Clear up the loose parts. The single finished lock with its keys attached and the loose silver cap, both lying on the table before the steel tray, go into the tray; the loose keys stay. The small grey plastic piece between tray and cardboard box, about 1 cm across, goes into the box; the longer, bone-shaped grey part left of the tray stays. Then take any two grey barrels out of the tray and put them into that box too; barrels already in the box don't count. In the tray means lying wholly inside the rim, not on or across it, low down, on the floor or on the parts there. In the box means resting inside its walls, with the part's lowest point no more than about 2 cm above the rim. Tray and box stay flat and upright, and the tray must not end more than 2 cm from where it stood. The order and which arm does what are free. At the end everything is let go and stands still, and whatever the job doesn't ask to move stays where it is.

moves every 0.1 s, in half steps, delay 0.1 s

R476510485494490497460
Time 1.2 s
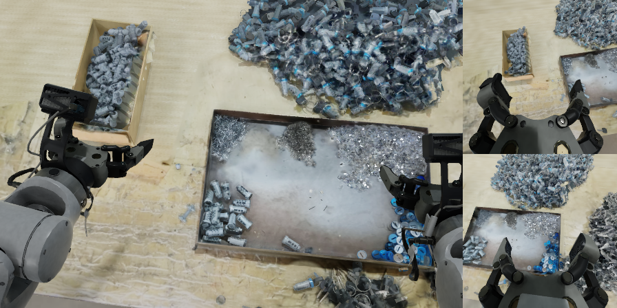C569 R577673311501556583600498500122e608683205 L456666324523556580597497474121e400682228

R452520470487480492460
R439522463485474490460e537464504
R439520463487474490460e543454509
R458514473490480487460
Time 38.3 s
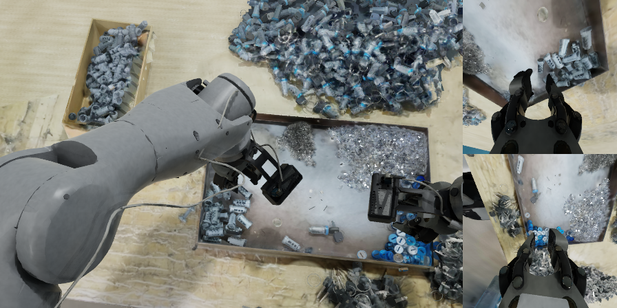C569 R572691293467594507521500598026e628627219 L505713315515598488435500424022e458603274

L500536498
L498526498
L498516500
L498508502500500502483e514502496
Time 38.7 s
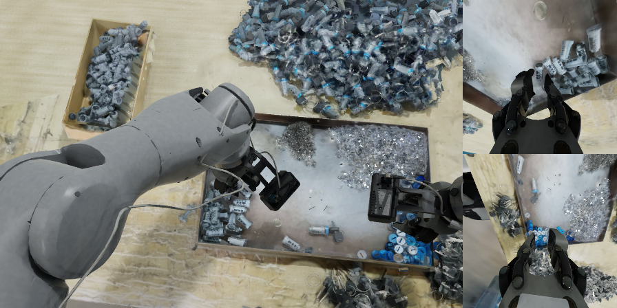C569 R572691293467594507521500598026e628627219 L506718314515598487434500425018e459607275

L498504500500500502483e514500496
L498502500500500500490
L498502500500500500490
L496500500500500500490
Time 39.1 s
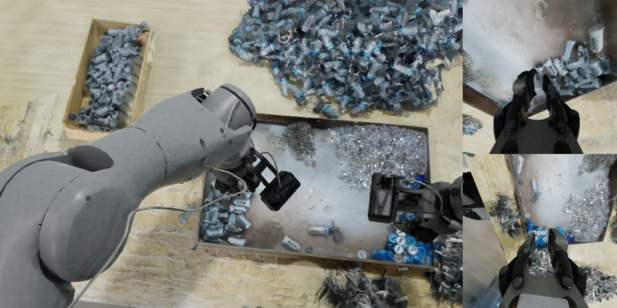C569 R572691293467594507521500598026e628627219 L506719314515598487434500425011e460607274

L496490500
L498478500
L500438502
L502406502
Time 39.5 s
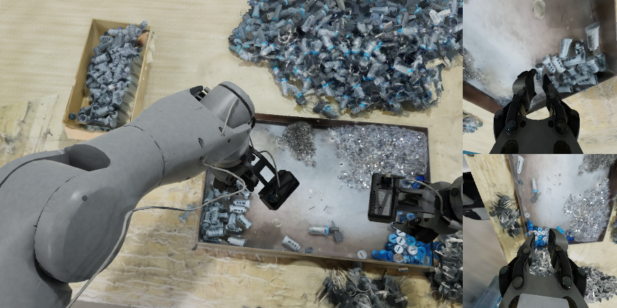C569 R572691293467594507521500598026e628627219 L505716314514598487434499425011e460605274

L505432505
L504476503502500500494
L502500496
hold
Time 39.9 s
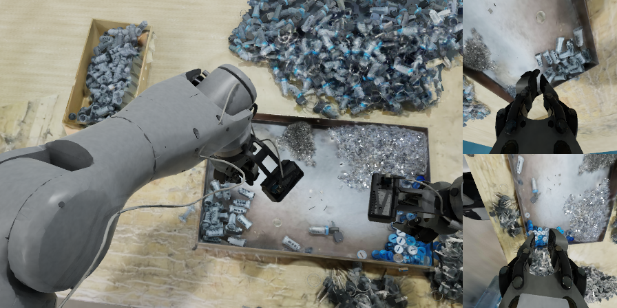C569 R572691293467594507521500598026e628627219 L505706315514598488434500425000e459598271

L500500500
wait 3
L502512498502492504524
L503520496505484505524
L503522494505486507519
L500514498503490506500
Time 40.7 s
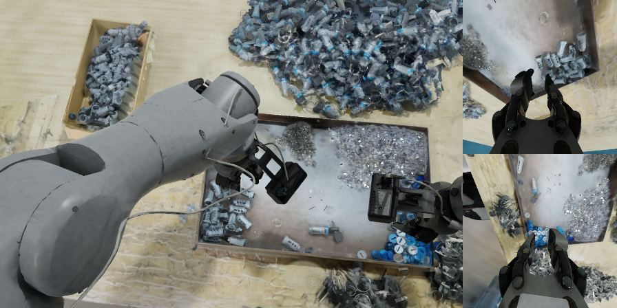C569 R572691293467594507521500598026e628627219 L506708314512599490439500420021e461598271

L500512498502492504500
L500512498504492503500
L500512496503492506500
L500512498503490506500
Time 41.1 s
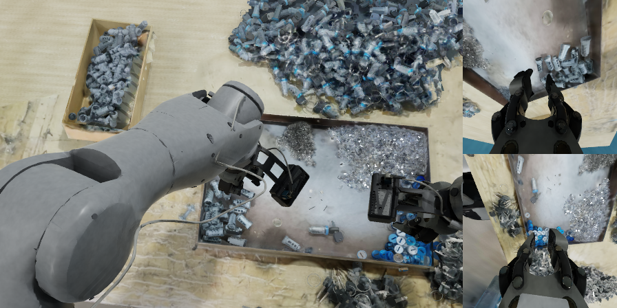C569 R572691293467594507521500598026e628627219 L506711313510599493445500416023e464598270

L500512500504490503500e497506504
L500508500502496502500e489506507
L503504496
hold
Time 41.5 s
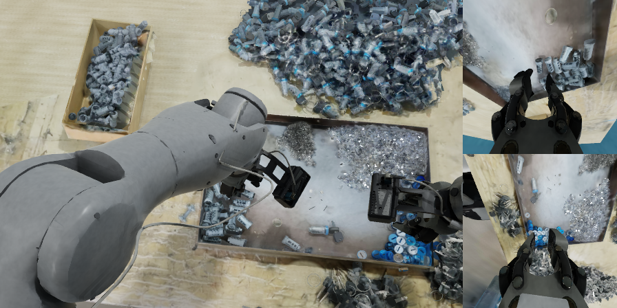C569 R572691293467594507521500598026e628627219 L506713313508600495449500414023e464599270

hold
hold
L500512502500500500493
L502524504500500500493
L500528502500500500495
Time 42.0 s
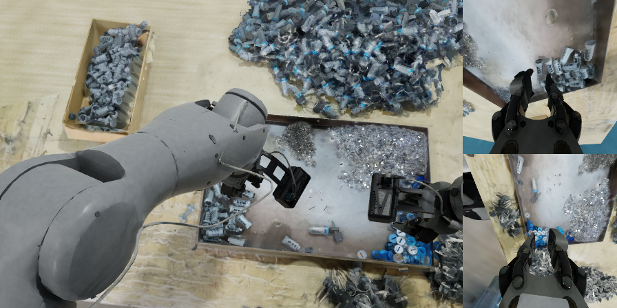C569 R572691293467594507521500598026e628627219 L507714313508600495449500414020e464600271

L500528500
L500522500e487522512
L500518500e483520512
L502510500500498500483
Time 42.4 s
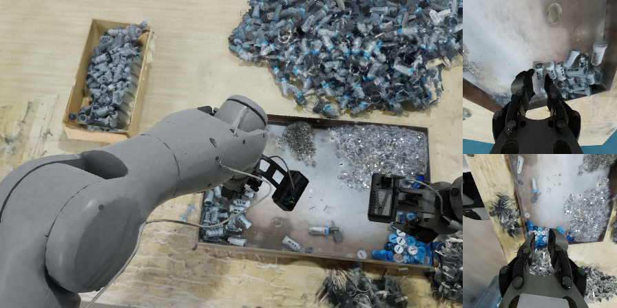C569 R572691293467594507521500598026e628627219 L506719313508600495449500414018e463604272

L502504500500498500483
L502500500500500500488
L502500500500500500488
L502500498500500500488
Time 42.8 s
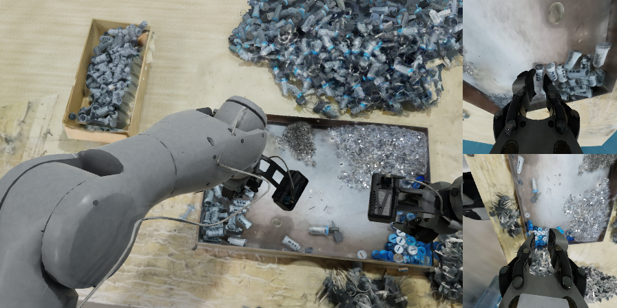C569 R572691293467594507521500598026e628627219 L507720314508600496449500414013e462604273

L500486498
L500472500
L500434502
L500406502
L501432506e475462491
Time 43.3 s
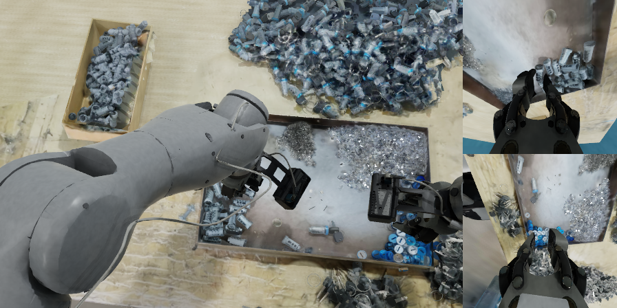C569 R572691293467594507521500598026e628627219 L506711313507600495449499414013e461600271

L501474506e480490502
hold
hold
hold
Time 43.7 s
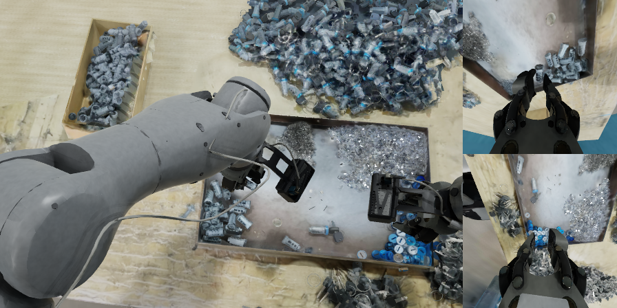C569 R572691293467594507521500598026e628627219 L507705314508600496449500414013e458596271

hold
L474496515502492498490
L449492532506486497490
L453490532506488499490
L455490530506488499490
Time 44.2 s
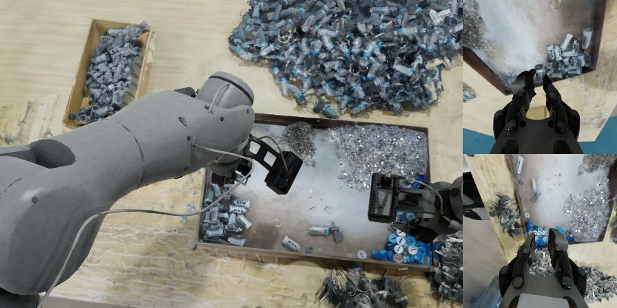C569 R572691293467594507521500598026e628627219 L500704318509600498455503411013e454594271

L446488535508484497490
L433486542510480497490
L459490525506488499490
L461492525504488500490
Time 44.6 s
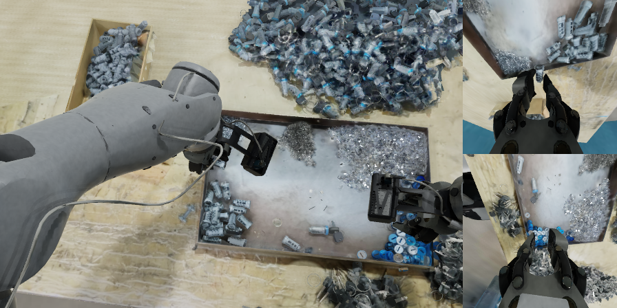C569 R572691293467594507521500598026e628627219 L491703323510599504464508407013e448592271

L449490532506484497490
L433486542508480497490e448496500
L457490525506488497490e464498500
L463490525506488497490
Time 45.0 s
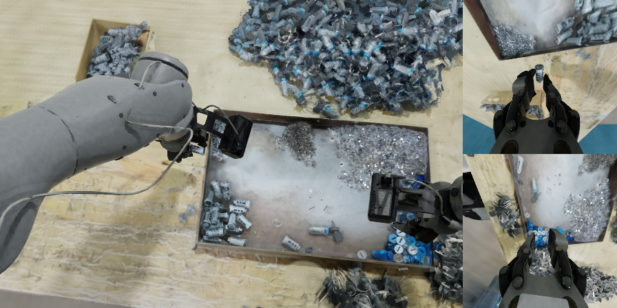C569 R572691293467594507521500598026e628627219 L481701329511599509474512404013e441591271

L451490532506486497490
L433486544510482497490
L457490529506488499490
L461490525506488499490
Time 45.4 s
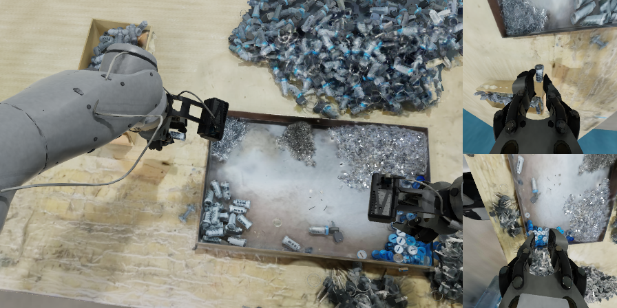C569 R572691293467594507521500598026e628627219 L472699335512598515483516403013e435591270

L450488534508484497490
L433486542508480497490e453506498
L457490527506488497490e468508500
L463492527506488497490
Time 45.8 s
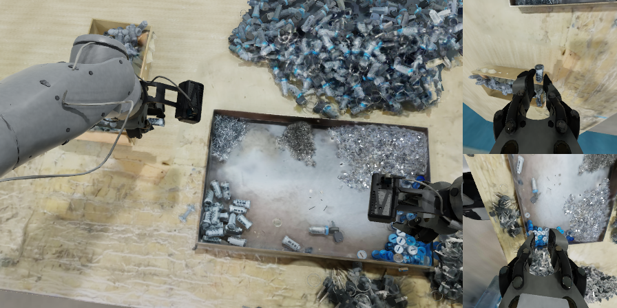C569 R572691293467594507521500598026e628627219 L462697342511597520493521402013e430591270

L451490532506486497490
L433488542508482497490
L457492527506488499490
L459492527506488499490
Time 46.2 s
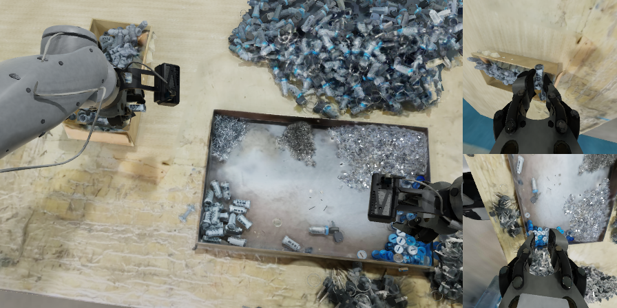C569 R572691293467594507521500598026e628627219 L452695348511596525503525403013e425592269

L450490534508484497490e469512498
L433488542510480497490e462516499
L459494525506488497490
L461494525506488497490
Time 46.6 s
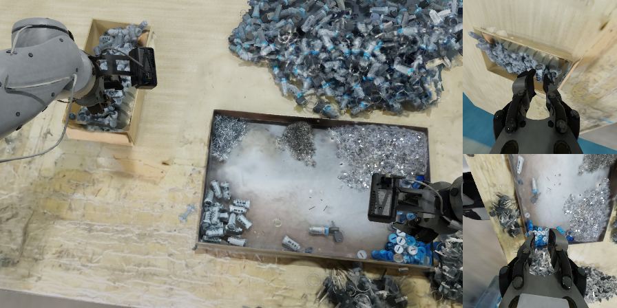C569 R572691293467594507521500598026e628627219 L442694354509595531513529405013e420594269

L450494534506484497490
L435494542508480497490
L459498525504490500490
L464518520
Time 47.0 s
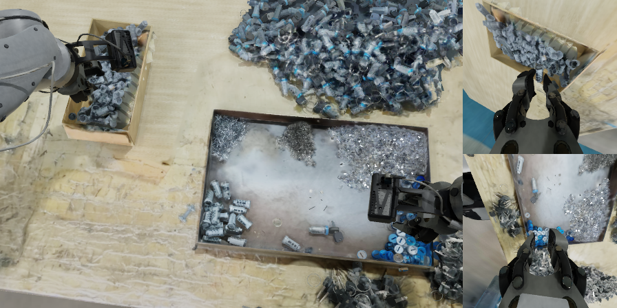C569 R572691293467594507521500598026e628627219 L433693360508593535523533408013e418597270

L464530522
L466530518
L481530508
L493532505
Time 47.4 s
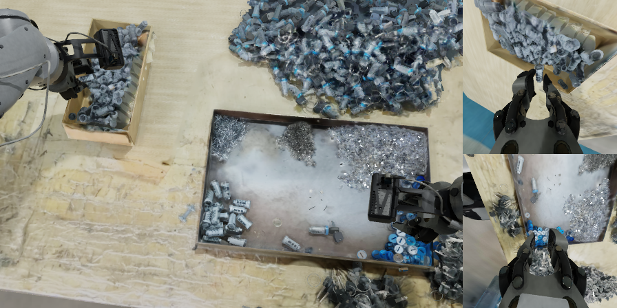C569 R572691293467594507521500598026e628627219 L427697363507593535523533408013e417602272

L498524500e492518503
L500510502502498500516e492508499
L502502502502498498516
L502496500500500500513
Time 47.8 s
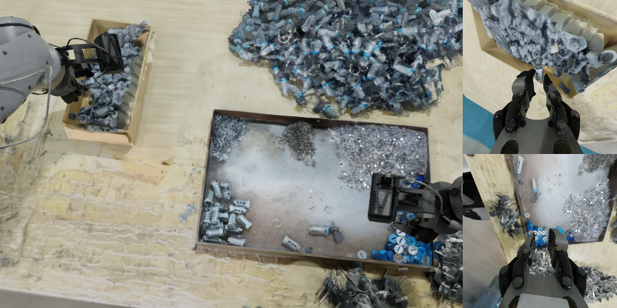C569 R572691293467594507521500598026e628627219 L427701364507593536524534409019e416605272

L500488500
L500470502
L500454502
L498466504
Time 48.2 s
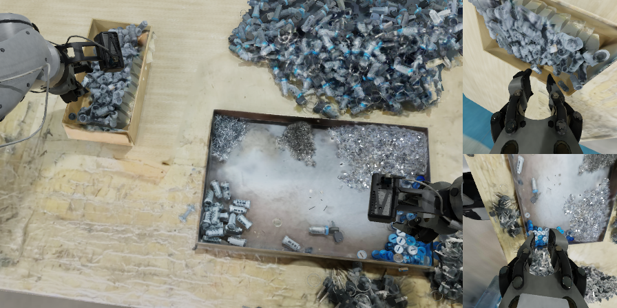C569 R572691293467594507521500598026e628627219 L427698363507593535523533409027e416604272

L498486502
hold
hold
hold
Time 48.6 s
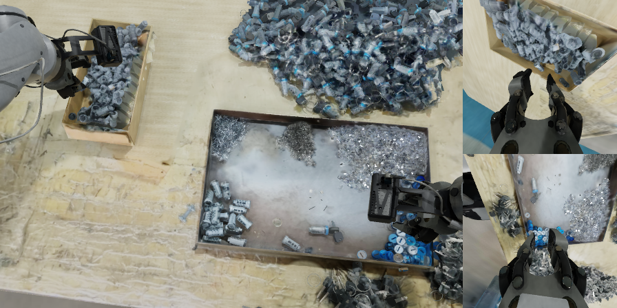C569 R572691293467594507521500598026e628627219 L427695364507593536523534409027e416601271

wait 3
L520492483500504500500
L540484467498506502500
L555488457497514506500
L559496455495518509500
L561504452493520511500
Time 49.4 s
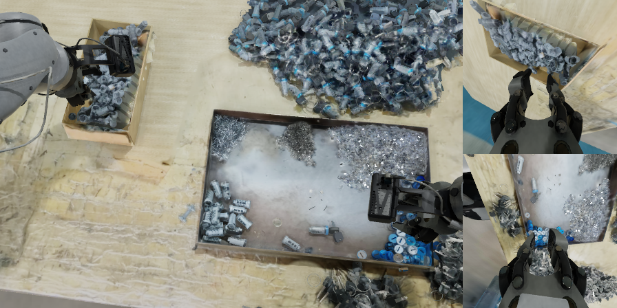C569 R572691293467594507521500598026e628627219 L434693357506594534517532407027e416596269

L541500471497514506500
L543502471497514506500e502490496
L550504462497518508500e505490495
L565504454495520507500
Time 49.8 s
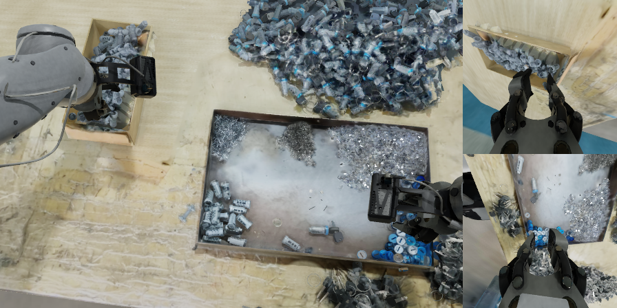C569 R572691293467594507521500598026e628627219 L443694350504595530505530405027e419593268

L543500471497514506500
L543502471497514506500
L550506462497518508500
L563506454495522509500
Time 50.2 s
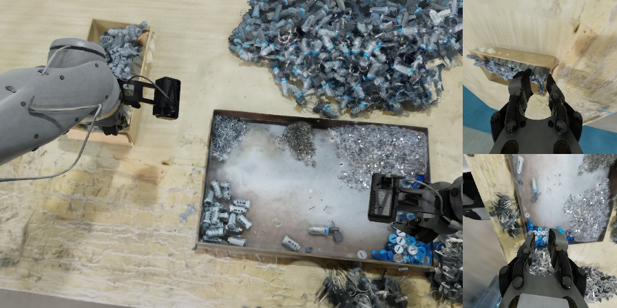C569 R572691293467594507521500598026e628627219 L452695342502596527493527404027e422590267

L543502469497514506500
L541502469497514506500e512498503
L550504462497516508500e516498502
L565506452495520509500
